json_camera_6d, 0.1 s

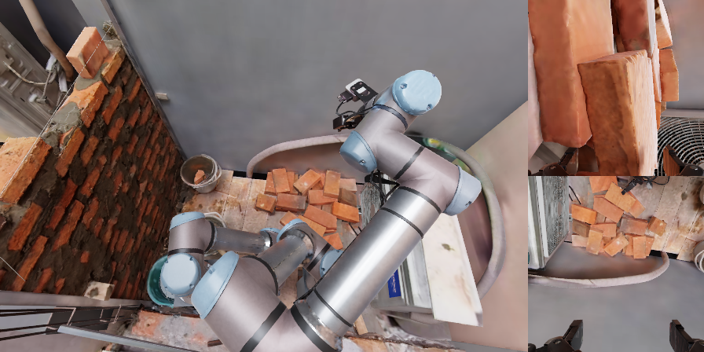R 269 -147 733, 1 -1 100, -100 4 1, 88. L 268 375 1550, 70 -35 62, 27 -67 -69, 87. Camera 1615, -1 -49 -87
{"right": {"position": [0.269, -0.147, 0.733], "rotation": [0.041, 0.999, 0.011, -0.999, 0.040, 0.007], "gripper": 0.088}, "left": {"position": [0.268, 0.375, 1.550], "rotation": [-0.657, -0.653, 0.376, 0.274, -0.672, -0.688], "gripper": 0.087}}

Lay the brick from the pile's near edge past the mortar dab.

{"right": {"position": [0.269, -0.147, 0.733], "rotation": [0.041, 0.999, 0.011, -0.999, 0.040, 0.007], "gripper": 0.088}, "left": {"position": [0.285, 0.364, 1.564], "rotation": [-0.658, -0.651, 0.380, 0.278, -0.678, -0.680], "gripper": 0.087}}
